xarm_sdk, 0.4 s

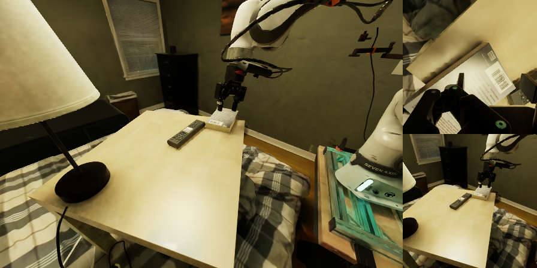R 534 181 86, 2 29 -96, 40 88 27, 76. Camera 317 669 336, 48 -66 -57, -82 -57 -4
arm.set_servo_cartesian([534.2, 181.2, 85.9, 164.1, -5.6, 157.2])
arm.set_gripper_position(734)

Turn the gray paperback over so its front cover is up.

arm.set_servo_cartesian([567.2, 72.8, 103.8, 133.6, -8.3, 171.7])
arm.set_gripper_position(637)
